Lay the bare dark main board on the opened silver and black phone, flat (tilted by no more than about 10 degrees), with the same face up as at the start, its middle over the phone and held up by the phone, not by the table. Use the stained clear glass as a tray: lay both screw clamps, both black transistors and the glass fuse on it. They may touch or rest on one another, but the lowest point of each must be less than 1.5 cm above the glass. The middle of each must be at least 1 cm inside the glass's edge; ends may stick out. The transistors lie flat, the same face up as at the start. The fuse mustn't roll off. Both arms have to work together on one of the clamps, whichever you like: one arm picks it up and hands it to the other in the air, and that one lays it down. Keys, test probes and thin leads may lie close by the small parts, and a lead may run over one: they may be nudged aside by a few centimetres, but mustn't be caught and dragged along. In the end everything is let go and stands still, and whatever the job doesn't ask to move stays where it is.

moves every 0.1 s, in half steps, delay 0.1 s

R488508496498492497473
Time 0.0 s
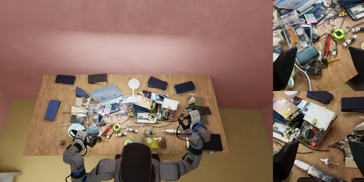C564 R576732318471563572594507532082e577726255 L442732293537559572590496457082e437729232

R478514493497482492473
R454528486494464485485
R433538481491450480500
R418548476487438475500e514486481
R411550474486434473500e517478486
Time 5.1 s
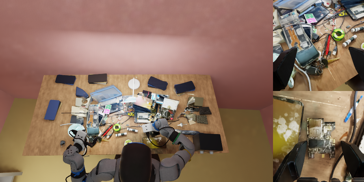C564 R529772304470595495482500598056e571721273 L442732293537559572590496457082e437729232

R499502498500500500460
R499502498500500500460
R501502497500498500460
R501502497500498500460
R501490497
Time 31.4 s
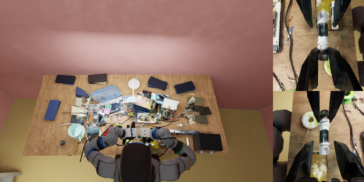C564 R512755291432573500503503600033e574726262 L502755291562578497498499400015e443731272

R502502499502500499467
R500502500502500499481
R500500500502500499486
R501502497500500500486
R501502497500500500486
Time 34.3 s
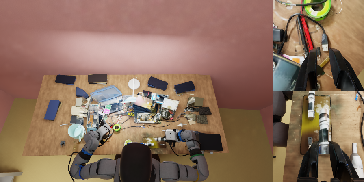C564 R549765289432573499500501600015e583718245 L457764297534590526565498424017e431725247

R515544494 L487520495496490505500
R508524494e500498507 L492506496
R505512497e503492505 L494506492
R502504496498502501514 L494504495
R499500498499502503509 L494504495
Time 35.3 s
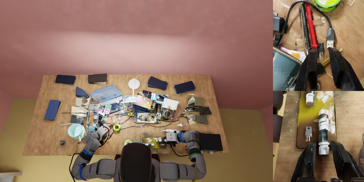C564 R551771288432574498499502600025e582720247 L455766296531591526568498427017e432726246

hold
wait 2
L500504500500500500488
L499506498500500500488
L499508498
L500510500
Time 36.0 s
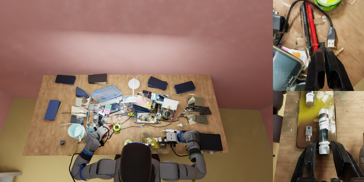C564 R551771288432574498500502600025e582720247 L455767296530592526568499427001e432726246

L500510500
L502508499
L503508498
L504510499
L504510499
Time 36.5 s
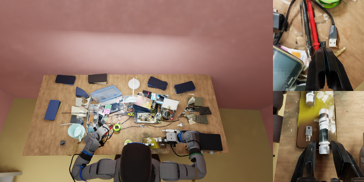C564 R551771288432574498500502600025e582720247 L454768296530592526568499427001e432727245

L503512498
L503512498
L503510498
L504508499
L504510499
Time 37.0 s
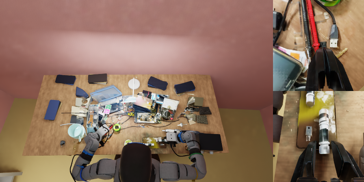C564 R551771288432574498500502600025e582720247 L454770296530592526568499427001e433727245

L504510499
L504510499
L504508499
L504508499
L503508498
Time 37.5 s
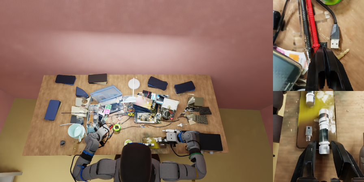C564 R551771288432574498500502600025e582720247 L454771296530592526568499427001e433728245

L503510498
L503510498
L500500500500500500500
L500500500
hold
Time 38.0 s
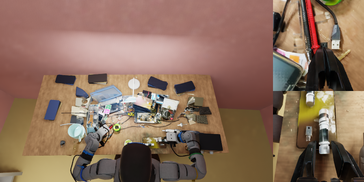C564 R551771288432574498500502600025e582720247 L454771296530591527567500426001e433728245

hold
L502498499
L502496499
L503496501
L501496502
L502496503502502499522
L502496503502502499522
L504498502502502499512
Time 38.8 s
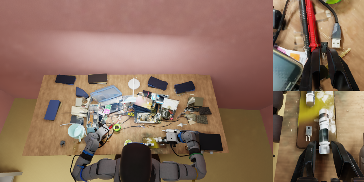C564 R551771288432574498500502600025e582720247 L454771296529592527568500427016e433728245

L504498502
hold
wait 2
L501506502502500499495
L501514502500500500495
L500514500
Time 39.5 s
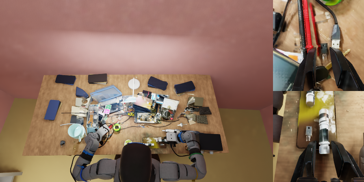C564 R551771288432574498500502600025e582720247 L454771297530591527567500426020e433728245

L501512497
L500504500500500500482
L500504500500498500482
L502504499500498500491
L501504497500498500491
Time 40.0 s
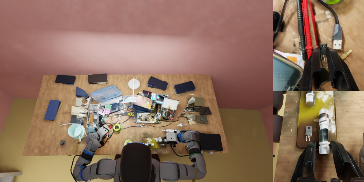C564 R551771288432574498500502600025e582720247 L454772297530591527567500426010e433728245

L501504497499500498491
L499494498
L501484497
L498452497
L498424501
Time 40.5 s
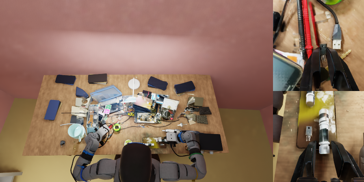C564 R551771288432574498500502600025e582720247 L454771296530592527567500426010e433728245

L501440502
L503470501
L503492501
L499496503
hold
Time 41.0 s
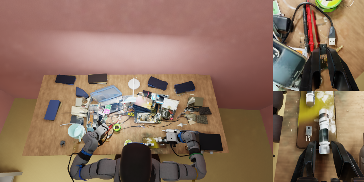C564 R551771288432574498500502600025e582720247 L454763296530592527568500426010e431724247

hold
hold
R500476500 L521488502501508502491
R501450502 L542478505501518502491
R503416508503504501540 L582484506498530501491
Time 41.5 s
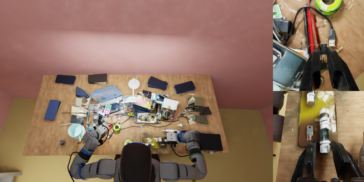C564 R552769288433574497500503600024e583718246 L456761298530591528565501424010e431724250

R504398517503510501540 L608498505496538501491
R513390525502518499532 L622510501493542500491
R519388531503524498513 L622520491490544502491
R518410529503522498500e510426498 L621522482490548502491
R506446520504512499500e504452502 L576520479490528507491
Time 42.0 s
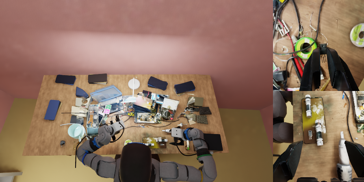C564 R557747291437578505512504599069e587704244 L483758302540590517536502407010e438724271

R504460519506508501500 L576516476492526506491
R502476513504506502500 L594510474496530505491e550458582
R502482510 L621504465496540505491e577454597
R500492507 L624508429487546506491e593466582
R502494506 L627508420486550505491
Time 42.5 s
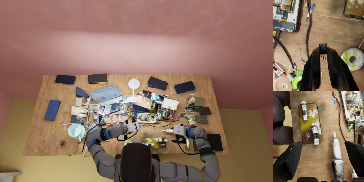C564 R557743293437577508516503599069e587698244 L502759299541591509514504401010e449722285

R502496506 L599524439492538506491
R502494506e499486503 L584530459498530504491
R502496506e499484503 L555548481502516503491
L535560498506506501491
L517552503e507498503
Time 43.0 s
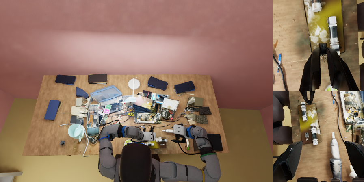C564 R557742293437577508516502599069e587696244 L521765288539592495490498401010e467721292

L512540499e502496503
L509518496
L506506498
L506498498501502497514
L504498499502502499509
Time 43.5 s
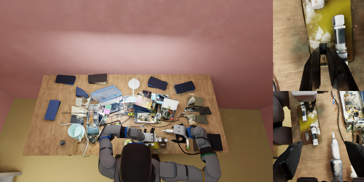C564 R557742293437577509516502599069e587696245 L522772288539592495490499401011e468721292

L506496501500502500505
L504498499
L503498501
hold
hold
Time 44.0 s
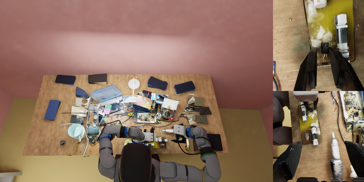C564 R557742293437577509516502599069e587696245 L522772289539592496490500401018e467721292

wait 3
L498474501
L495450503
L476436514502488496495
L458438524502474496495
L440460537503450493500
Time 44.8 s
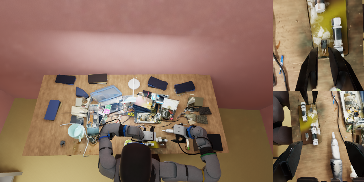C564 R557742293437577509516502599069e587696245 L521764290540592498493501400015e466719293

L431482538503438493500e427508475
L423492543504430492500e410490472
L426494541505426489500
L435498533503428486500
L430498536503426486500
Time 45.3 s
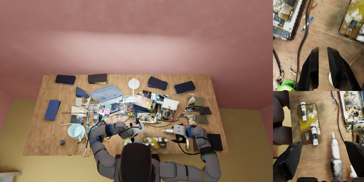C564 R557742293437577509516502599069e587696245 L505760300539589522542504409014e450719287

L430496543505426487500
L427494546506426488500
L433506544505428489500
L437518539505428489500
L458530527504442492500
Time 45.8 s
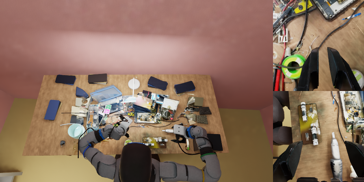C564 R557742293437577509516502599069e587696245 L490761309528585544583501445014e439720277

L467532523508454497500
L480520514506474501500
L486510507504488502500
L490506500
L492506498
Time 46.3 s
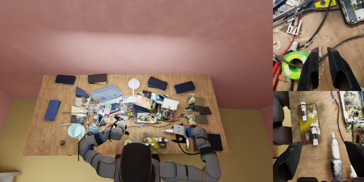C564 R557742293437577509516502599069e587696245 L486765312519583552594499466014e438724273

L492506496
L492508496
L493506497
L496502498
hold
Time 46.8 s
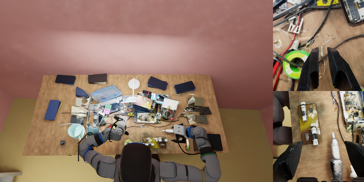C564 R557742293437577509516502599069e587696245 L486766312518583552594500467014e438724272

hold
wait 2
L498502501500498500500
L497506502500496500500
L497508502500494500500
L498510501
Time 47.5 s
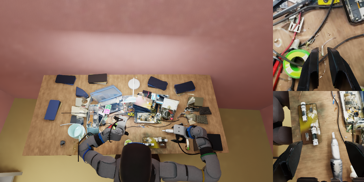C564 R557742293437577509516502599069e587696245 L485766312517583552595500468013e438724272

L501510502499496498500
L503508501
L503508498
L503510498
L503510498e509518492
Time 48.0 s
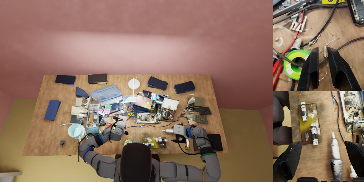C564 R557742293437577509516502599069e587696245 L484768312515583553596501471013e438725271

L503510498e509520492
L503508501
L501504504
L503506501
L503508498
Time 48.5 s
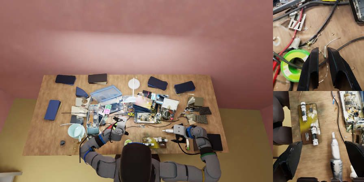C564 R557742293437577509516502599069e587696245 L484769312515583553596500471013e439728270

L503510498
L504510499
L503512498
L505510497
L505508497e508514494
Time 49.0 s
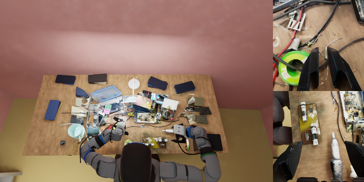C564 R557742293437577509516502599069e587696245 L484771313515583553596500471013e439728270

L505508497e510516493
L502508499
L501506502
L502508499
L503508498
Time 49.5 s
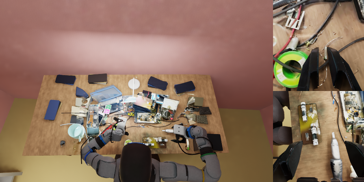C564 R557742293437577509516502599069e587696245 L484772313516583553596500471013e440730268

L503510498
L503510498
L504512495
L500500500500500500500
L500500500
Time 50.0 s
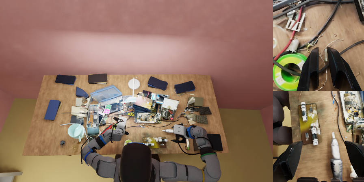C564 R557742293437577509516502599069e587696245 L484772314516582555596500472013e440730268

hold
hold
L502502499500500500492
L502502499500500500492
hold
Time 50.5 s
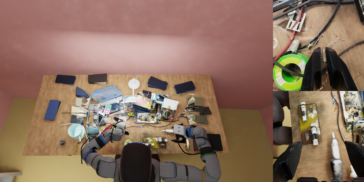C564 R557742293437577509516502599069e587696245 L484772314515582555596501472006e440730268

L503502498
L503502498
hold
L501492497
L501480497
L502452496
L501426502
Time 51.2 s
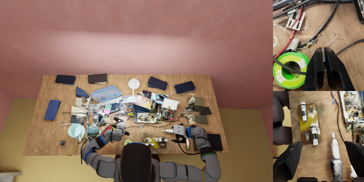C564 R557742293437577509516502599069e587696245 L484771313515583554596501472004e440730268

L503440505
L504470502
L501488502
L501490504
L499490506
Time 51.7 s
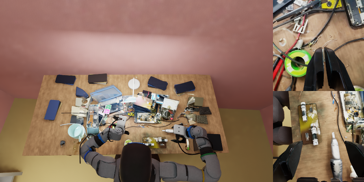C564 R557742293437577509516502599069e587696245 L484764312515583553596500472004e439727271

L500492507
L501492504
L501496504
hold
hold
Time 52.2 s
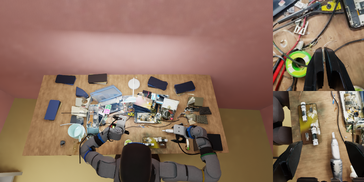C564 R557742293437577509516502599069e587696245 L485763313516583554596500472004e439727271

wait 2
L516488491500516500500
L532478483500532500500
L567482463497556499500
L590498447496570501500
L602506437496578501500
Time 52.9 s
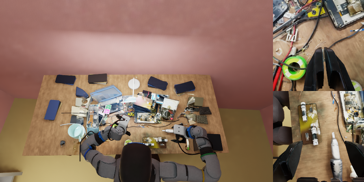C564 R557742293437577509516502599069e587696245 L492759311527582551588501452004e441725275

L601508435497580502500
L599508439499578503500
L597510440498578504500
L596512441499578506500
L592512443501578504500
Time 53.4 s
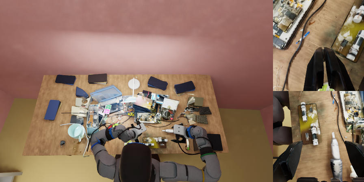C564 R557742293437577509516502599069e587696245 L516758297553581524543498410004e454726284

L581522451502566506500
L572532460502556506500e561476528
L549552473501532504500e537492511
L530568484501514502500
L516560491
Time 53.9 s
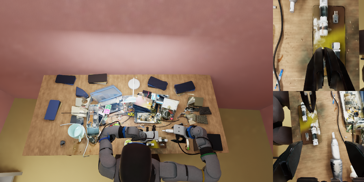C564 R557742293437577509516502599069e587696245 L531764289556583501503499400004e467724291

L510544493
L508522494
L507510493
L506504491499500498509
L506504491498500497509
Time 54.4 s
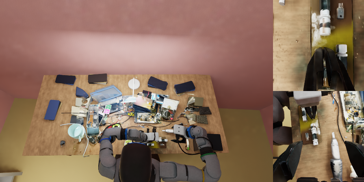C564 R557742293437577509516502599069e587696245 L532771289556583501502500400005e468726289

L504502492498500497506
L505500494
L503502493
L502502496
hold
